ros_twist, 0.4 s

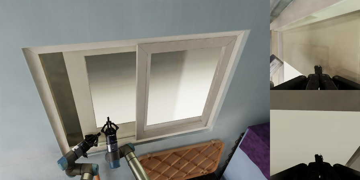R 782 -11 864, 74 0 67, 0 100 0, 1. L 783 71 724, 62 -78 0, 78 62 0, 0. Camera -128 26 1750, 79 -20 -58, -24 -97 0

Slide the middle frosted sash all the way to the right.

right_twist: {linear: {x: -0.007, y: -0.135, z: 0.027}, angular: {x: 0.00, y: 0.00, z: 0.00}}
right_gripper: {position: 0.000}
left_twist: {linear: {x: -0.006, y: -0.142, z: 0.018}, angular: {x: 0.00, y: 0.00, z: 0.00}}
left_gripper: {position: 0.000}
